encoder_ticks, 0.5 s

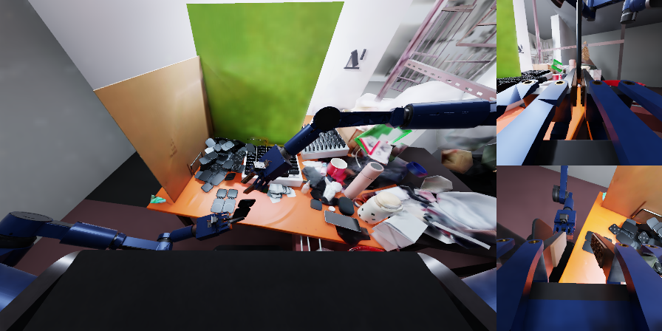R joints 4 46 -100 131 43 -49, 316 9 256, -14 66 -74, 98 20 0, 37. L joints 67 63 -85 -39 -61 9, 254 35 122, 19 -96 23, -98 -19 1, 3. Torso joints 18. Base. Camera 21 -1 682, 68 1 -73, 1 -100 0
2094,2567,906,3537,2535,1490,37,2814,2763,1083,1600,1352,2150,3,18,0,0,2048

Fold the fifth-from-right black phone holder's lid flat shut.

2084,2552,851,3496,2505,1534,38,2814,2763,1083,1600,1352,2150,0,18,0,0,2048
